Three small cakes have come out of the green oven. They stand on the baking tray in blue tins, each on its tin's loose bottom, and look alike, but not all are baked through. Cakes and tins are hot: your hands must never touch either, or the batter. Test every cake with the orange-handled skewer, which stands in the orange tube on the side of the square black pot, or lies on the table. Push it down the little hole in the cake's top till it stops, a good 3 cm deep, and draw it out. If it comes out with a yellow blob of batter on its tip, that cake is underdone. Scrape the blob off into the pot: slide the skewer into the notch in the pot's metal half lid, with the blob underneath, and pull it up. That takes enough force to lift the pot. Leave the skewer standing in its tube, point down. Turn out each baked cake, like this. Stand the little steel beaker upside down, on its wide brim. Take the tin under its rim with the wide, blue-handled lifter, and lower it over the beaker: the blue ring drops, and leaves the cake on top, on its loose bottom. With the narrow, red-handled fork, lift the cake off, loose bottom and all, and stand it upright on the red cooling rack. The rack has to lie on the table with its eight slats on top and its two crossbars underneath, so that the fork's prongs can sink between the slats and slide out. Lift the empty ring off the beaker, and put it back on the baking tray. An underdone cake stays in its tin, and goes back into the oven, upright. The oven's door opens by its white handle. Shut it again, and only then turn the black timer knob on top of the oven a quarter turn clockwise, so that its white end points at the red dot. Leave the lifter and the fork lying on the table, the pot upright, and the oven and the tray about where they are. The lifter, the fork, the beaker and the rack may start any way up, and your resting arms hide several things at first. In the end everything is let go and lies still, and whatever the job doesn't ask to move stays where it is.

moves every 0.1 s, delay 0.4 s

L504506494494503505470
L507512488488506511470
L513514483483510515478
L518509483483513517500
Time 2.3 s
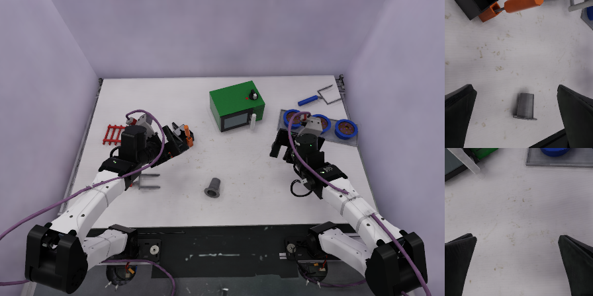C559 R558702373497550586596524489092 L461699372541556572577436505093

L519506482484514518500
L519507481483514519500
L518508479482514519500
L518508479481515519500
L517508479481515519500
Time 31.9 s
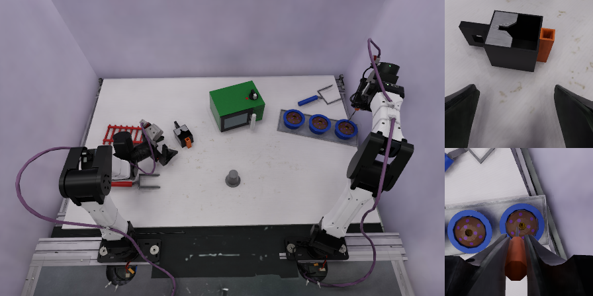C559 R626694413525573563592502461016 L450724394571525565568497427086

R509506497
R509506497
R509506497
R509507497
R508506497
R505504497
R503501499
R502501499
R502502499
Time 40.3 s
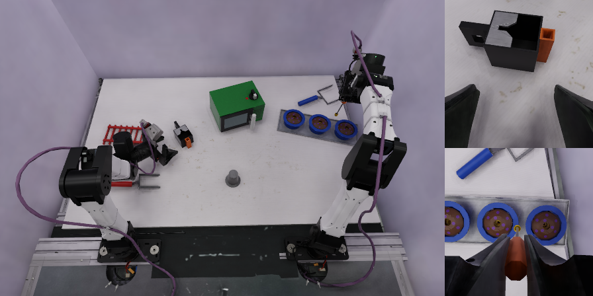C559 R612688417516574566597501476016 L450724394571525565568497427086

R489514505
R491513504
R493510503
R494507503
R494507503
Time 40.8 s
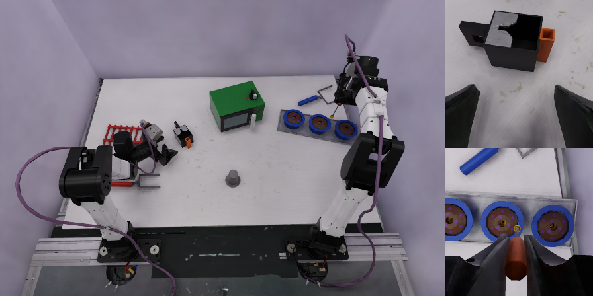C559 R610692417514574565598501478016 L450724394571525565568497427086

R494508503
R494508503
R494508503
R494508502
R494508502
R494508502
R494508502
R494508502
R494507502
R495505502
R496505502
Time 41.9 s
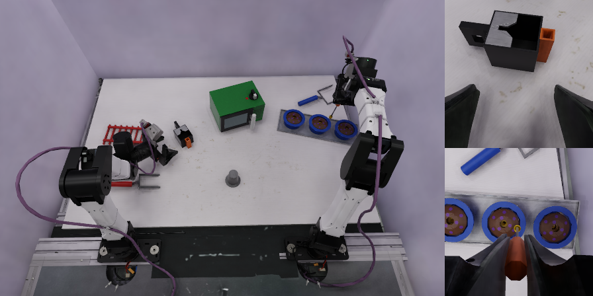C559 R609693418514574566598501479016 L450724394571525565568497427086

R496505501
R498503501
R499502501
hold
R499502500
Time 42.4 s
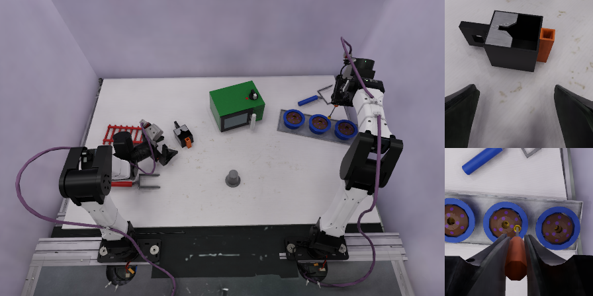C559 R608695418513574566598501479016 L450724394571525565568497427086

hold
hold
hold
hold
R488493494501495500490 L505504504499508500500
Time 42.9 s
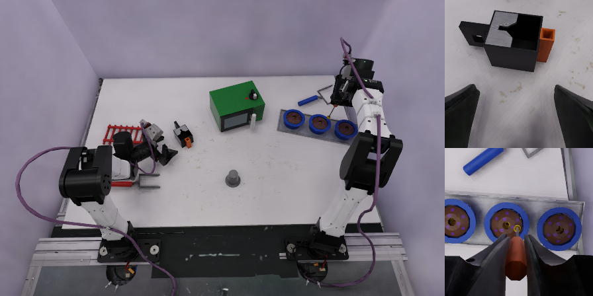C559 R608695418513574566598502479016 L450724394571525565568497427086

R476486488503490500490 L509508508498515500500
R465481480503486500490 L513507516499517500500
R459471476505484500490 L515506517500516500500
R459466475506484500490 L515506511500512500500
R460472472504484500490 L515506506499509500500
R461482470501484500490 L518507502499507500500
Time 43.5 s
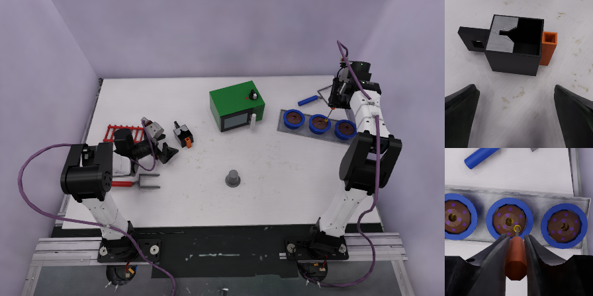C559 R605697416511576564598502481016 L451725398575525561564497423086

R461489467498483501490 L520506502499506500500
R459491468498482501490 L515505501499505500500
R457490469498481501490 L509502500500503500500
R454488473500479501490 L504500500500502500460
R452487476501478501490 L503500499500502500460
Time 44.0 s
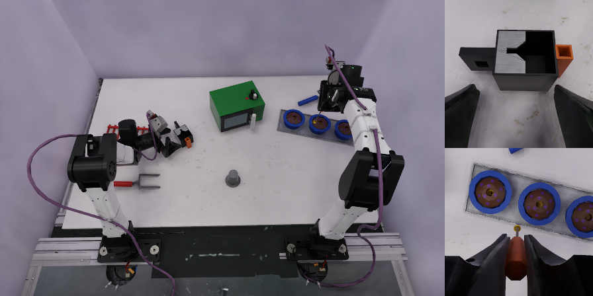C559 R588689407498572569600503499016 L456727404581525553555497417086

R451488479501477501490 L504500499500502500460
R451489482501477501490 L503500499500502500460
R452488486502477501490 L503500499500502500460
R453485489504477501490 L503500499500502500460
R453484493505477502490 L503500499
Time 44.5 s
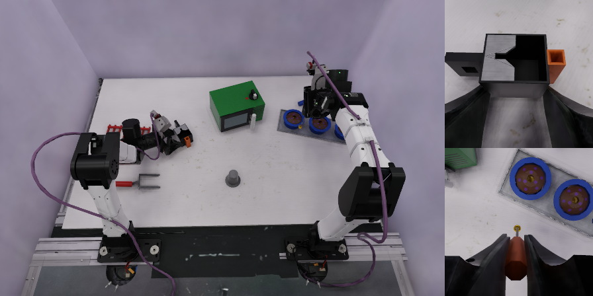C559 R574686401484572568598505518016 L457728404582525552554497416062

R452483497506477502490 L503500499
R451481500507477502490 L503500499
R450479503509477502490 L503500499
R449480505509478503490 L503500499
R449482504509478503490 L503500499
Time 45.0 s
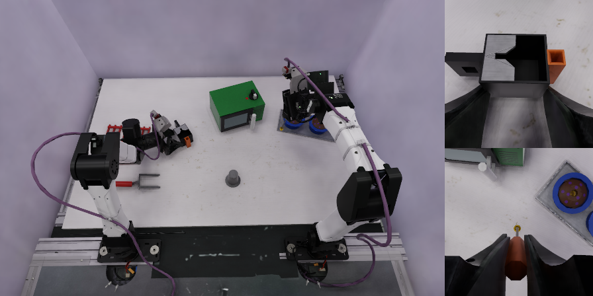C559 R556685398466570563590506542016 L457728404582525552554497416062

R449484504508478503490 L502500499
R450484503508479504490
R450485502507479504490
R450486501507480504490
R449486501507480504490
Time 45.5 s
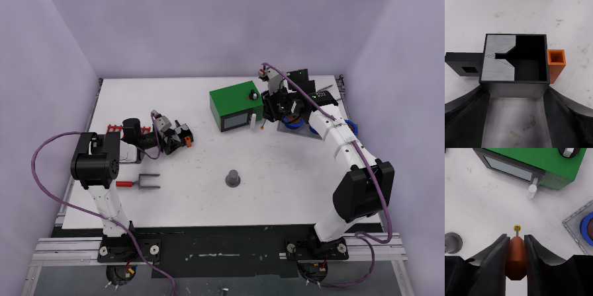C559 R538683398451567556577505563016 L458728404582525551553497415062

R449487501507481504490
R450488502507481504490
R451489503507482504490
R451490505506483504490
R451490505506484504490
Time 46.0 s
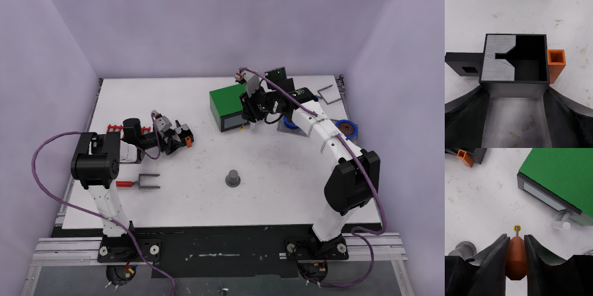C559 R519683398438564546562504578016 L458728404583525551553497415062

R451492505505485504490
R452494504504486504490
R455498501502486503490
R457501499500486502490
R457502500501486501490
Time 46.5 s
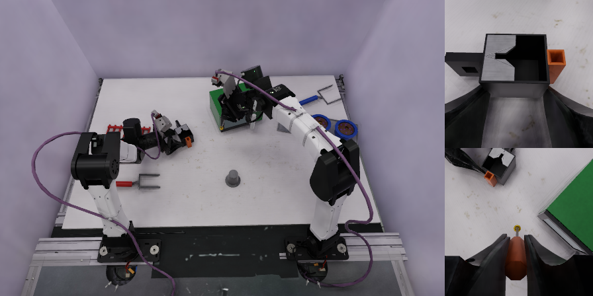C559 R499684399429561535546503589016 L458728404583525550553497415062

R459502500501487501490
R471501499501490501490
R477502498501491501490
R482501499501493501490
R481499502502493502490
